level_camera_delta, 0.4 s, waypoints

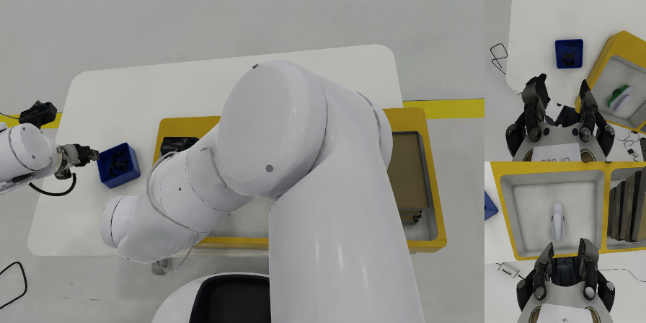R -195 692 260, 11 86 49, 99 -6 -12, 48. L -491 684 357, -12 91 39, 95 -1 31, 59. Camera 867, -16 89 42, 99 17 0

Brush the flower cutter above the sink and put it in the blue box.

R525442493501500500501 L500500500500500500501
